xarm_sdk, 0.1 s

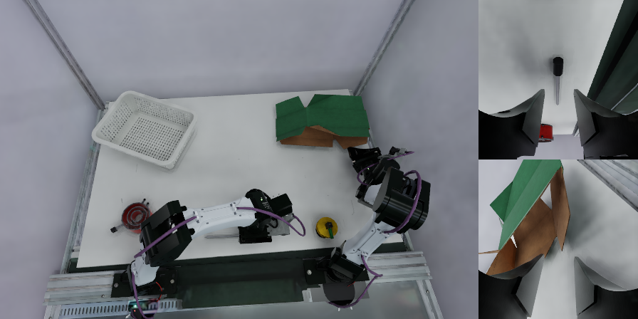R 410 -463 57, 95 -15 -26, -30 -60 -74, 45. L 130 -13 44, -2 1 -100, -100 -1 2, 45. Camera -85 13 959, 48 -3 -88, -6 -100 0
right.set_servo_cartesian([410.0, -462.9, 57.0, -109.4, -37.9, -86.8])
right.set_gripper_position(418)
left.set_servo_cartesian([130.1, -13.4, 44.1, 178.9, 0.5, -89.3])
left.set_gripper_position(421)

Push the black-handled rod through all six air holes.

right.set_servo_cartesian([410.2, -462.8, 57.3, -109.3, -37.8, -86.9])
left.set_servo_cartesian([131.9, -18.3, 40.5, 180.2, 1.7, -90.2])
left.set_gripper_position(408)
